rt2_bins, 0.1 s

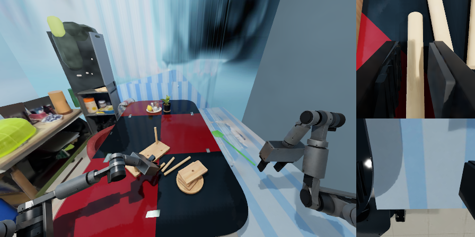R 460 -440 160, 9 2 -100, 2 -100 -2, 72. L 559 127 43, 48 -41 -77, -64 -77 0, 19. Base. Camera 79 -1 652, 87 0 -50, 0 -100 1

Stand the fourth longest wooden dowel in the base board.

0 128 128 128 128 128 128 1 132 125 125 128 128 128 185 128 128 128
